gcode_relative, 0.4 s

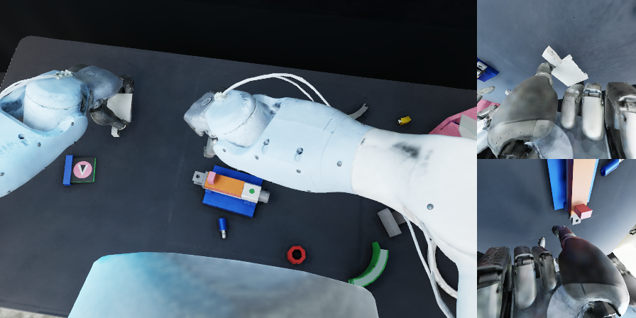R 485 67 64, -5 0 -100, -93 -35 5, 29, tips -53 -74 198, -50 -109 198, -27 -76 98, -7 -80 92, 11 -87 83. L 559 253 47, 2 0 -100, 100 7 2, 61, tips -55 62 200, -57 137 200, -22 76 100, -3 78 94, 16 85 83. Camera 201 -15 773, 33 2 -94, 5 -100 0

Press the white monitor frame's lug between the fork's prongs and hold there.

T1 G91 G1 X-12.0 Y-43.8 Z41.6 A7.2 B25.1 C-18.2 S37.7
T1 M100 (thumb) -0.7 1.6 0.5
T1 M100 (index) -0.8 -1.9 0.6
T2 G91 G1 X-20.5 Y-26.2 Z19.9 A-15.1 B2.3 C-0.3 S18.6
